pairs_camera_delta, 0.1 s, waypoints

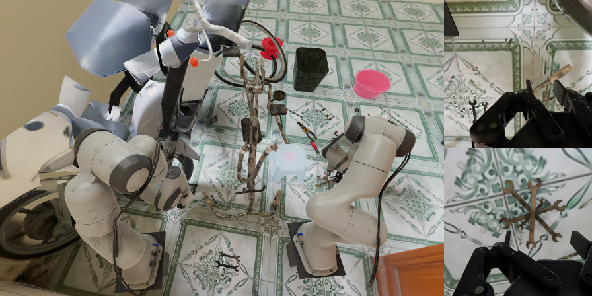R 719 178 1428, 2 53 85, 37 -79 48, 87. L -193 281 1197, 2 53 85, 19 -83 52, 39. Camera 1434, -2 -53 -85

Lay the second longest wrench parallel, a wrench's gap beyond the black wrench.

R: position x=-1 y=+1 z=-1 rotation rx=-0.5 ry=+0.0 rz=+0.0 | L: position x=-3 y=-2 z=-7 rotation rx=+0.3 ry=+0.6 rz=+1.1 grip=-1
